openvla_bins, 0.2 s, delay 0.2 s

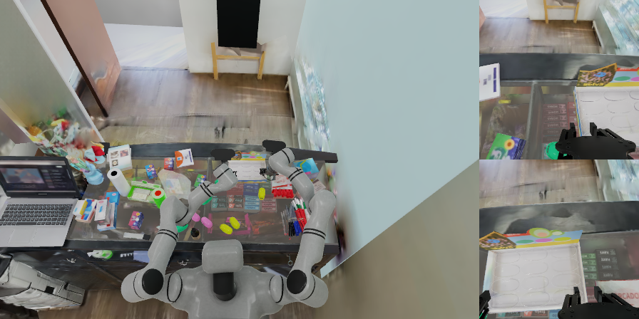R 131 70 1299, -9 24 97, 99 8 7, 29. L -58 68 1297, -2 4 100, 100 2 2, 30. Camera 1156, 3 -57 -82

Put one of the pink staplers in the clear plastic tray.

128 124 122 128 128 128 122 129 124 122 128 128 128 125
